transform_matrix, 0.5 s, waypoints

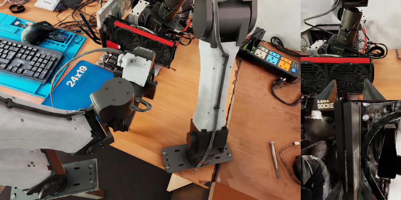R 470 -168 65, 23 22 -95, -55 -77 -31, 17. L 225 -77 190, 87 -50 -1, -50 -87 -1, 29. Camera -93 1 564, 47 -15 -87, -19 -98 7
right matrix: 0.801 -0.553 0.229 0.470 -0.596 -0.773 0.217 -0.168 0.057 -0.310 -0.949 0.065; gripper: 0.017
left matrix: 0.004 -0.500 0.866 0.225 -0.019 -0.866 -0.500 -0.077 1.000 -0.015 -0.013 0.190; gripper: 0.029

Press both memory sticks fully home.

right matrix: 0.809 -0.524 0.266 0.477 -0.582 -0.779 0.234 -0.165 0.085 -0.344 -0.935 0.076
left matrix: 0.010 -0.500 0.866 0.225 -0.021 -0.866 -0.500 -0.077 1.000 -0.013 -0.019 0.189; gripper: 0.030
